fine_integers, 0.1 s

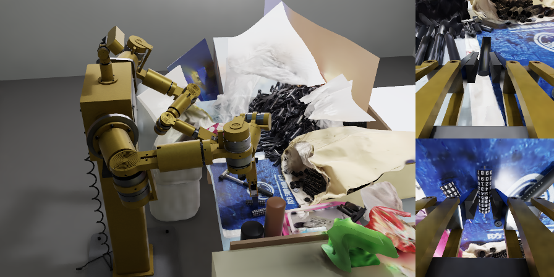R 479 -225 23, 17 -2 -98, 18 98 1, 20. L 478 68 21, 85 -23 -47, -26 -97 1, 18. Camera 111 -1490 1211, 11 82 -56, 99 -14 0
47868,-22541,2293,2650,29553,-114,2021,47815,6768,2144,25567,-3309,15398,1805

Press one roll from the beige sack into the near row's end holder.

47868,-22540,2292,2645,29551,-114,0,47883,6836,2263,25575,-3315,15386,0
